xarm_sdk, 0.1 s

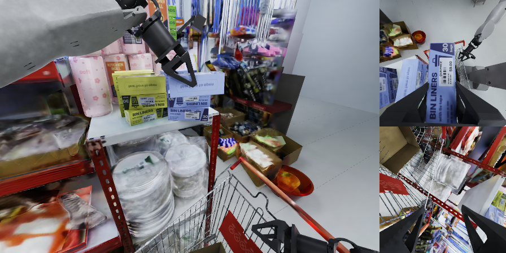R 396 -143 -247, 56 72 -42, -8 55 83, 78. L 553 56 150, 5 -62 -78, -100 -6 -1, 44. Base. Camera 148 61 223, 89 0 -45, -1 -100 0
right.set_servo_cartesian([395.6, -143.3, -246.8, 117.1, 21.6, 152.9])
right.set_gripper_position(734)
left.set_servo_cartesian([553.2, 56.0, 150.3, -178.9, -38.7, -87.3])
left.set_gripper_position(413)
base.move(0.0, 0.0, 0.0)

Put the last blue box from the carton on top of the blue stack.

right.set_servo_cartesian([395.5, -143.3, -246.9, 117.1, 21.6, 152.8])
right.set_gripper_position(741)
left.set_servo_cartesian([567.1, 62.3, 154.8, -179.6, -36.6, -84.0])
left.set_gripper_position(284)
